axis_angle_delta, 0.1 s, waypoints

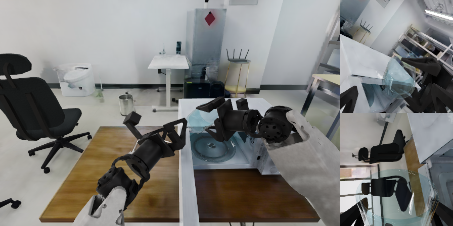R 612 -51 343, 70 64 -33, -15 -32 -94, 74. L 544 48 355, 81 -56 17, -53 -58 62, 89. Base. Camera 148 60 616, 88 -1 -48, -1 -100 0

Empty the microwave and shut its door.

right position: 0.5 1.1 1.0; rotation: 0.84 0.50 -0.21 6.8; gripper: 5.8
left position: 0.6 -1.5 -0.2; rotation: -0.75 -0.37 -0.56 2.1; gripper: 8.9
base: 0.0 0.0 0.0
